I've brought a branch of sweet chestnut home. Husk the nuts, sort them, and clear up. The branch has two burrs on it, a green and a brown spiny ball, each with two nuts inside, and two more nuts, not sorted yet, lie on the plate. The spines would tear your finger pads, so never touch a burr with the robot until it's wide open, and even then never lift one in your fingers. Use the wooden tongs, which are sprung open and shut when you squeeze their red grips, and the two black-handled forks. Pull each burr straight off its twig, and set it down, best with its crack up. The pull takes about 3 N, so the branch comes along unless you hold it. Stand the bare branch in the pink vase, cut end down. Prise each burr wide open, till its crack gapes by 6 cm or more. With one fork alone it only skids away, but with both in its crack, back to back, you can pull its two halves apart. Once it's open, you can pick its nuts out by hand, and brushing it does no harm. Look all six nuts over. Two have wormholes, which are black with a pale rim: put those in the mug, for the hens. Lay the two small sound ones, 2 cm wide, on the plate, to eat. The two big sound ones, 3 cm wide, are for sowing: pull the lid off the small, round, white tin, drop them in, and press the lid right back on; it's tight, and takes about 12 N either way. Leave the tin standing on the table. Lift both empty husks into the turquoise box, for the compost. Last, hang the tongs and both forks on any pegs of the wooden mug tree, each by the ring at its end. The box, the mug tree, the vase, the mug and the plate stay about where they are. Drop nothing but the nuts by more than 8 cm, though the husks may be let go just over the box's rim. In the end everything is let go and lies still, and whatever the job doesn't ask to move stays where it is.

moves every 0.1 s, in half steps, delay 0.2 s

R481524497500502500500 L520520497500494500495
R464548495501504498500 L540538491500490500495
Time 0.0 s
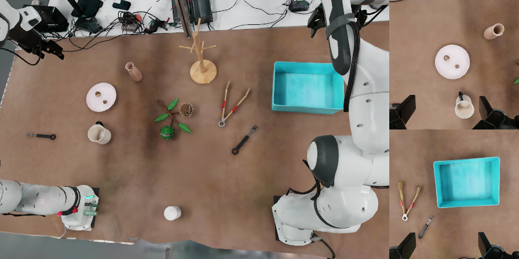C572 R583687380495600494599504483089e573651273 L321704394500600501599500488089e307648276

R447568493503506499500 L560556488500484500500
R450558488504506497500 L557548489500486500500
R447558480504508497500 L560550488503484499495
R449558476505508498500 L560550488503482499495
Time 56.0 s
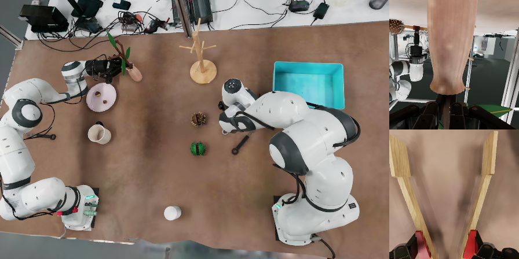C572 R506810360501600504592500461075e552662289 L370775426600492498503507600014e284714330

R502504501
hold
hold
hold
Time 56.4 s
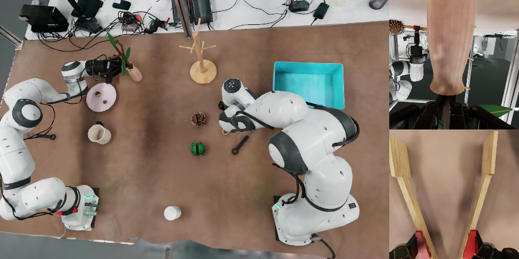C572 R506810361502600503592500460075e552663289 L370775426600492498503507600014e284714330

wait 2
R500502500501498498514 L498500499500500500525
R500502500501498498514 L498500499500500500525
R500502500500500500511 L500500500500500500524
L500500500500500500515
L500500500500500500505
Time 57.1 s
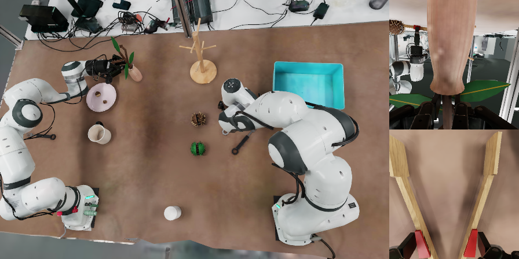C572 R506810361502600503592499461088e552663289 L370775426600492498503507600028e284714330

hold
hold
hold
hold
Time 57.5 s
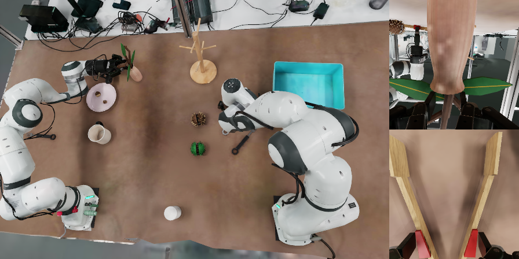C572 R506811361502600503592499460089e552663289 L370775426600492498503507600039e284714330

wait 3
R499482502 L470492501
R499466502 L444482500
R498456499 L428478501
R497442492501500498500 L412472500
R497430483504502497500 L406468499
R498430479 L416468497
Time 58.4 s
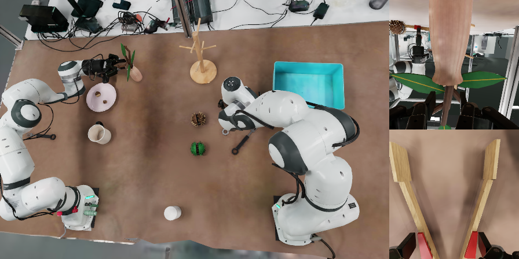C572 R506808362503600503592499460089e552662288 L362773427600491498503505600039e281714329

R497422467512506495477 L415466495
R499418454515512492477 L416464493494500504500
R501424446518512491480 L425466493494500504500
R509422430523514485467 L421472484495502511500
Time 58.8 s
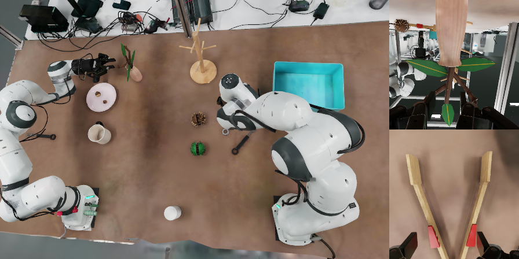C572 R505800363504600506591499458080e553658283 L350771427600491498502505600039e277714328

R519422420529518483476 L417478473495502518500
R520434425525516486477 L432482474495502518500
R530452412524516488487 L436486463494502524500
R540470404522516487500 L441492449493502530500
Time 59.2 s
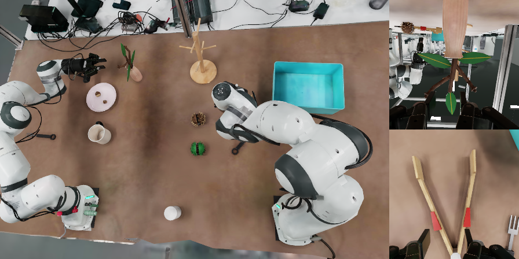C572 R503791357511598517587498451048e553653273 L338768426600495498503504600039e273711326

R543484403522514487500 L449496442493502530500
R546496398520514488500 L449498438494502533500
R545502395519512489500 L450500436495500536500
R546508393519512489500 L450504436497498537500
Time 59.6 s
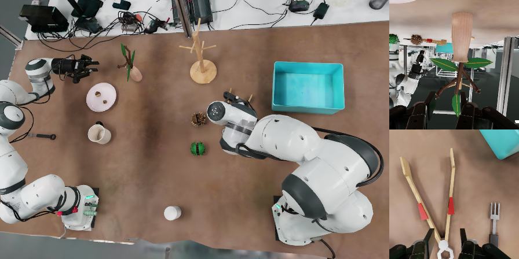C572 R506788346520594526583498444040e554649263 L329769421600508495504505600039e271704323

R538504412515508492500 L461504449498496530500
R541514415515508492500 L455508443501496534500
R544522419516508490500 L446514434501498541500
R542524427514506491500 L450514436500498538500
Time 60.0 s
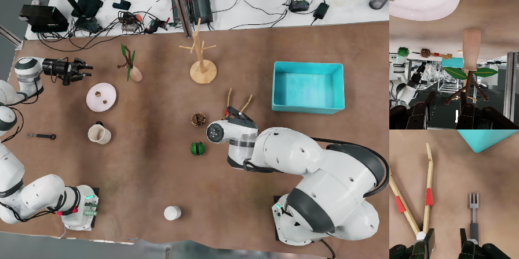C572 R511790334527591532579498438040e555647257 L321769415597522493506507600039e271693319

R540540449510504494500 L443512431501498541500
R541554474506502496500 L439514426502498544500
R534554486 L449514433502498539500
R523546490 L446514430503498542500
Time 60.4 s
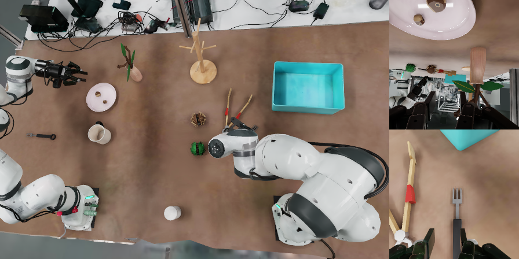C572 R517795327532587537576499435040e555647256 L313771408591539491506507600039e273684314

R511532488 L443516428504498545500
R499518488 L452516435504498540500
R492510489500496504500 L449514429504500540500
R491508491500496504500 L444516424505500543500
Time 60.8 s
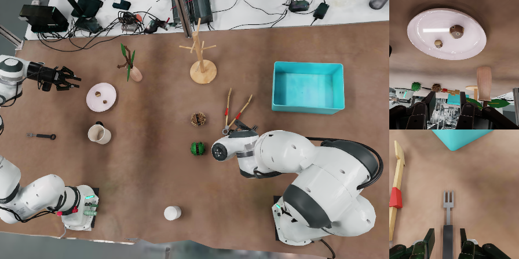C572 R521800326535586538575498434040e554648260 L304773400582556490506508599039e276674308

R491508491497496505500 L450516431505500539500
R492508489497496505500 L446516430506500541500
R492508489497496505500 L442518425507500544500
R492508489497496505500 L452516432505500539500
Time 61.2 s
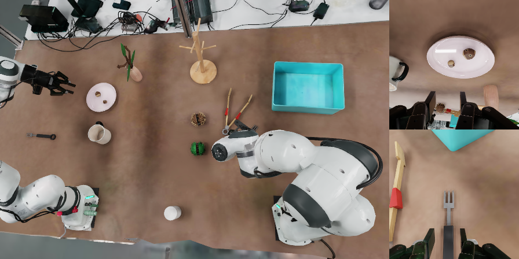C572 R521800327535585538575499434040e553648260 L295775393570570490507508599039e280666302

R492508489497496505500 L448514426507500539500
R492508489497496505500 L443516423507500544500
R493508487 L451516430507498539500
R497508487 L450514427507498539500
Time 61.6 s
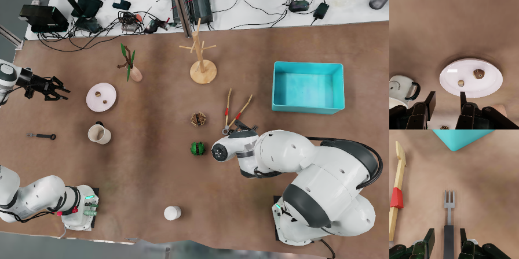C572 R521800327534586539576499434040e553648260 L286778385555583490508507599039e284660296

R503506490 L444516424508498542500
R505504491 L452514431505496539500
R505504491 L450514427507496539500
R505504491 L444516424508496542500
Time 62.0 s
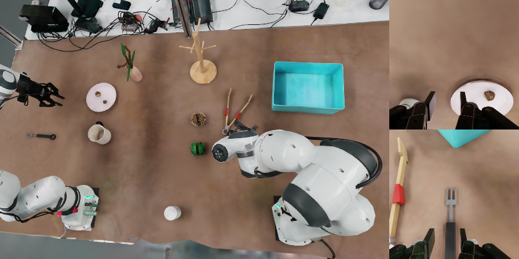C572 R520801326533586538576500435040e553648260 L276780378538592491509506599039e288655290

R505504491 L454514432508496538500
R505504491 L452514426509496539500
R505502491 L449514424510496541500
R504502493 L456512432510496537500
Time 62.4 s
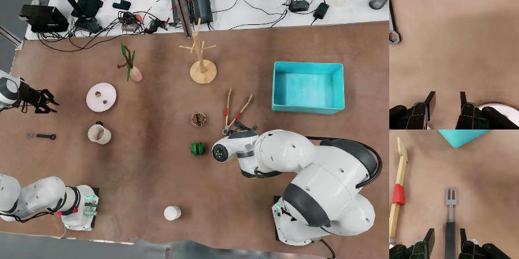C572 R520801326533586538576500435040e553648260 L267783370520598493510506599039e291651283

R502500496 L456512428509498539500
L452514426510498541500
L461512435511498535500
L460512433511498535500
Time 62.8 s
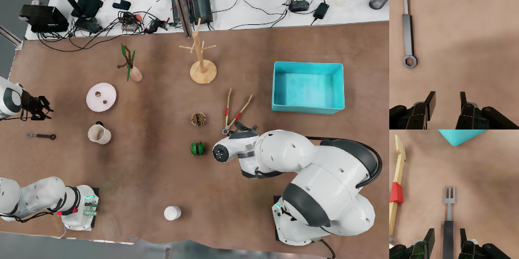C572 R520801325533587538576500435040e553648260 L256786361497600495511505599039e293649277

L457512431513498536500
L464510439513498531500
L464512434515498532500
L459514432516500535500
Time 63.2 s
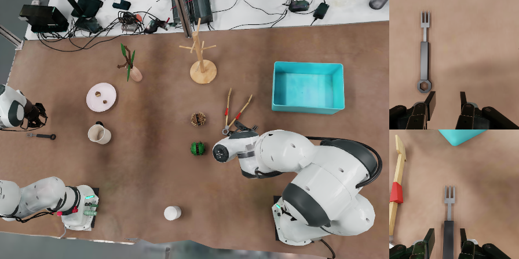C572 R520802325533587538576500435040e553648261 L248788354480598497512505599039e294647273

L468512439514498530500
L471522442515498523500
L475528451514498521500
L479530458512498515500
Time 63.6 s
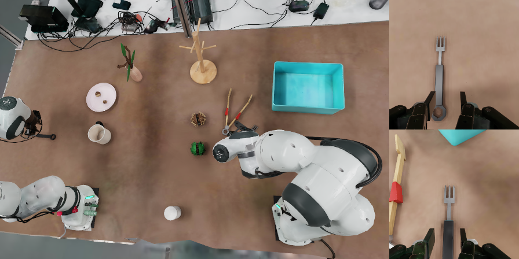C572 R520802325533587538576500435040e553648261 L238790346461592501513505599039e293647271

L490540470510498507500
L502546483509498500500
L506546492507498495500
L508544497508498493500
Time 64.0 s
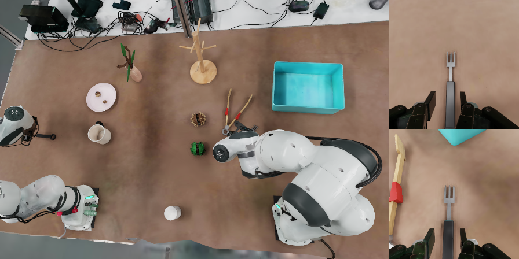C572 R520802325533587538576500435040e553648261 L231793340450586504513504599039e291647271

L508538502508498493500
L511536501506496492500
L513534502506496492500
L513532500506498492500
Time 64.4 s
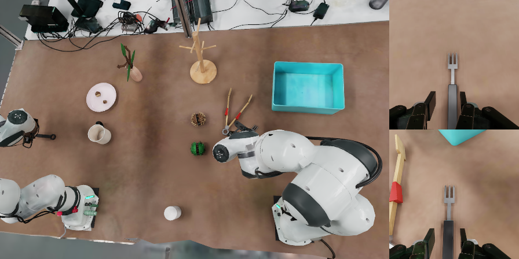C572 R520802325533587538576500435040e553648260 L228797339448585504514503599039e288649275

L513530500506498492500
L517526497507498490500
L521522499507496490500
L523518498507496490500
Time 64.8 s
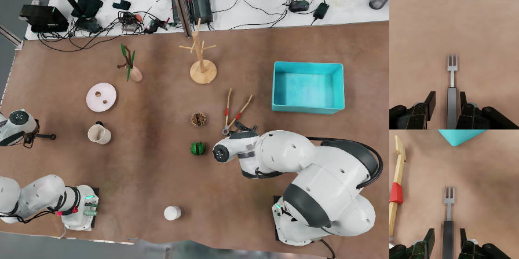C572 R520801325532587538576500435040e554648260 L226800340447585504514504599039e286650278

L525516499507498490500
L526514498507498490500
L526514498507498490500
L526514498507498490500
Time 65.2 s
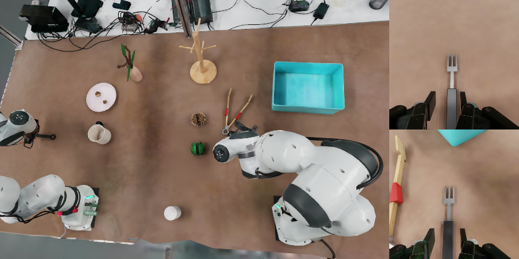C572 R520801325532587538576500435040e554648260 L226800340447585504513503599039e286651278

L527514496507498490500
L527514496507496490500
L527514496505496489500
L527514496505496491500
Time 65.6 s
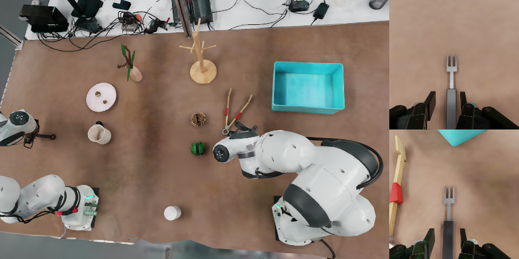C572 R520801325532587538576500435040e554648260 L226800340447585505514503599039e286651278

L527514496505498491500
L527514496505498491500
R503512504 L524524497505496489500
R505522507500502500500 L524534497507494490500
R508532511 L521542498508494488500
R510542512 L519548498506494488500
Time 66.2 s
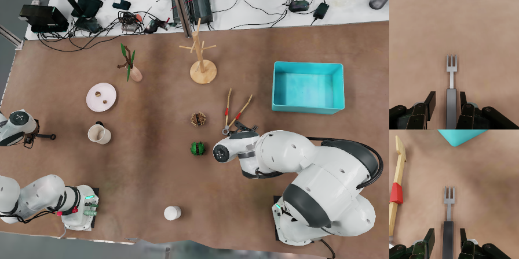C572 R521801325532586538576500435040e554648260 L226800340447585505513503599039e285651279

R504538509 L521542499506494488500
R502538510 L519538498505496489500
R497536514 L520534501507496490500
R495534518 L521532499507496490500
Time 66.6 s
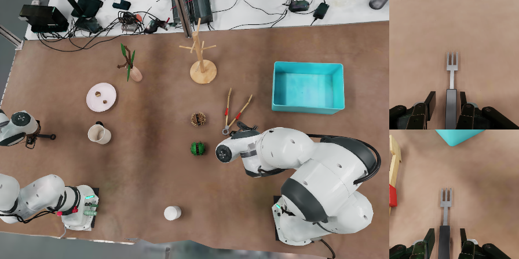C572 R523804326533586538576500435040e553649263 L225804340448585504512502599039e283653282

R494530517 L523528498508496488500
R492526516 L521530498506496488500
R489520512 L519530498506496488500
R489516512 L519532498505496489500
